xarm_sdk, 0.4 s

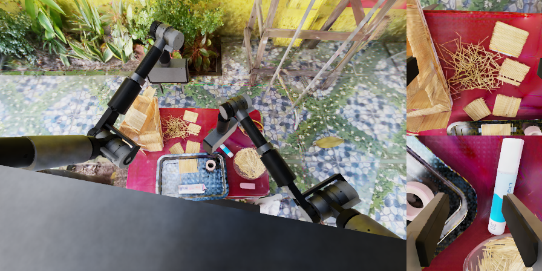R 460 3 82, 0 1 -100, 83 -56 0, 36. L 634 237 193, 1 0 -100, 18 -98 0, 82. Base. Head 10 66. Camera 145 14 880, 40 7 -91, 17 -99 0
right.set_servo_cartesian([459.5, 3.5, 82.2, -179.9, -0.5, 55.7])
right.set_gripper_position(371)
left.set_servo_cartesian([634.0, 236.9, 192.9, 179.9, -0.4, 10.3])
left.set_gripper_position(850)
base.move(0.0, 0.0, 0.0)
head.move(10.0, 66.0)

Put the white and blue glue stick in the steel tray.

right.set_servo_cartesian([487.4, -10.2, 55.3, -180.0, -0.7, 51.1])
right.set_gripper_position(363)
left.set_servo_cartesian([634.3, 237.0, 193.1, 179.9, -0.4, 10.3])
base.move(-0.3, 0.2, 0.0)
